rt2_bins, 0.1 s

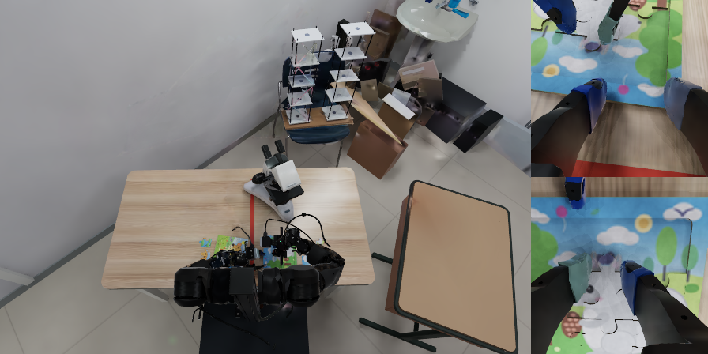R 230 -95 23, 1 35 -94, 100 -4 0, 22. L 191 -52 16, 10 -88 -47, -99 -12 0, 40. Camera -155 -47 1329, 51 -1 -86, 0 -100 1

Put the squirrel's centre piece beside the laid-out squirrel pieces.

0 129 127 126 128 128 128 203 128 128 128 128 128 128 155
